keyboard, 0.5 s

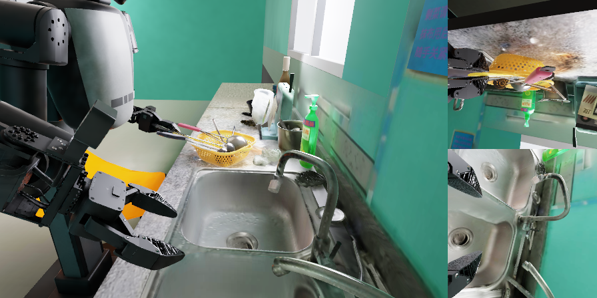R -66 294 342, 77 59 23, 27 2 -96, 92. L -189 356 1028, 92 29 -26, 30 -95 -2, 6. Camera 625, 0 38 92, 100 0 0

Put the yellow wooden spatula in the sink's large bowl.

L> a50 r36 w18 i5 e2 j2 x6
